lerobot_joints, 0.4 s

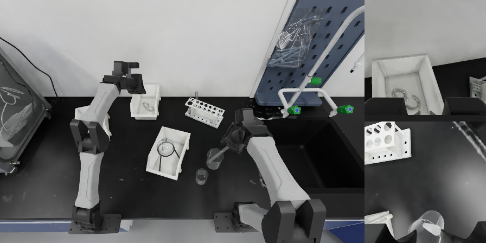R joints 2 70 59 -48 1 37, 275 -260 147, 51 0 -86, -50 -82 -29, 37. L joints -10 139 143 -44 15 -5, 599 146 176, 69 -37 -62, -29 -93 23, 14. Camera -112 -64 812, 62 0 -78, -1 -100 0
{"right_j1.pos": 2.0, "right_j2.pos": 69.8, "right_j3.pos": 58.9, "right_j4.pos": -48.4, "right_j5.pos": 1.3, "right_j6.pos": 37.0, "right_grip.pos": 51, "left_j1.pos": -9.6, "left_j2.pos": 139.4, "left_j3.pos": 143.3, "left_j4.pos": -43.6, "left_j5.pos": 14.7, "left_j6.pos": -5.1, "left_grip.pos": 19}

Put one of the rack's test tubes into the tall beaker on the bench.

{"right_j1.pos": 2.0, "right_j2.pos": 69.8, "right_j3.pos": 58.9, "right_j4.pos": -48.4, "right_j5.pos": 1.3, "right_j6.pos": 37.0, "right_grip.pos": 49, "left_j1.pos": -9.5, "left_j2.pos": 137.8, "left_j3.pos": 143.1, "left_j4.pos": -44.3, "left_j5.pos": 14.9, "left_j6.pos": -4.8, "left_grip.pos": 21}
